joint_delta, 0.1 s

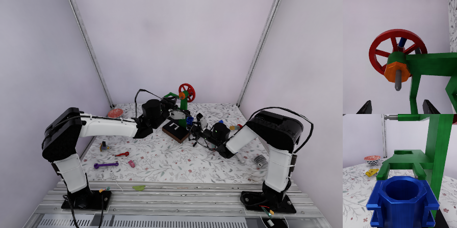R joints 41 110 34 75 -9 0, 348 -86 153, 67 74 -1, 74 -67 0, 30. L joints -53 104 67 36 -22 90, 370 -4 299, 85 -53 2, 1 -1 -100, 55. Camera -176 4 666, 77 2 -64, 1 -100 -2

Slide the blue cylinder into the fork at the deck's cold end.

R500498500501499500470 L500500500500500500501
